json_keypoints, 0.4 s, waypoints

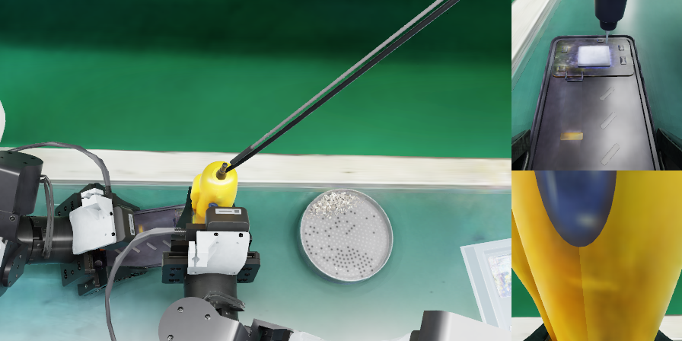R 232 -49 149, 99 0 -11, 0 -100 0, 39. L 222 39 13, 14 -85 -50, -99 -16 0, 80. Camera -6 12 865, 35 -15 -92, -4 -99 15
{"right": {"points": [112.7, -48.5, 161.9, 232.1, -19.2, 149.0, 232.0, -78.3, 148.8]}, "left": {"points": [205.8, 141.1, 73.0, 173.3, 30.8, 12.4, 271.6, 46.6, 12.8]}}

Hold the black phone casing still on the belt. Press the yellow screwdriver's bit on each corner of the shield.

{"right": {"points": [108.8, -54.0, 147.5, 227.6, -44.2, 130.9, 227.8, -64.2, 132.2]}, "left": {"points": [205.8, 141.0, 73.4, 193.8, 34.0, 13.1, 251.1, 43.4, 12.9]}}
